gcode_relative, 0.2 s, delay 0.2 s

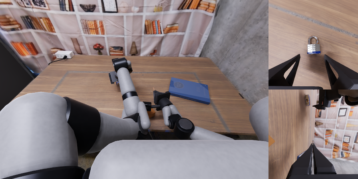R 467 -58 97, 93 28 -22, 21 6 98, 1. L 617 164 60, 53 19 -83, 34 -94 0, 73. Base. Camera 62 58 541, 69 0 -72, 0 -100 0

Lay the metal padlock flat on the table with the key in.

T1 G91 G1 X0.0 Y0.0 Z0.0 A0.0 B0.0 C0.0 S0.0
T2 G91 G1 X4.2 Y1.6 Z-5.3 A-0.2 B1.4 C2.2 S73.4
